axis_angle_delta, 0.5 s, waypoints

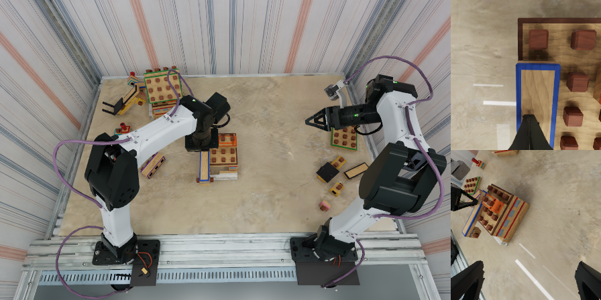R 341 -278 216, 27 76 -59, 50 -63 -59, 69. L 314 71 109, 17 5 -98, 4 -100 -5, 0. Camera -113 -6 845, 49 0 -87, -2 -100 -1

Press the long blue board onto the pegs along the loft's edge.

right position: -0.4 -0.5 -0.7; rotation: -0.25 0.86 -0.45 5.1; gripper: 4.4
left position: -0.2 0.0 0.9
